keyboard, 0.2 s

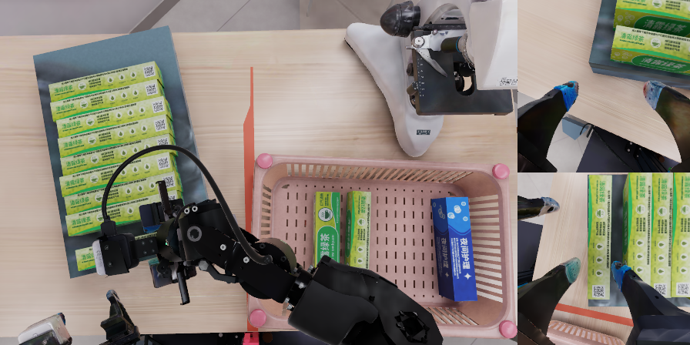R -162 569 -37, -54 83 -13, -24 0 97, 41. L -268 590 -132, -29 70 65, 91 1 41, 79. Camera 714, 0 99 13, 100 0 0

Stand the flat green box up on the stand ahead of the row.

-
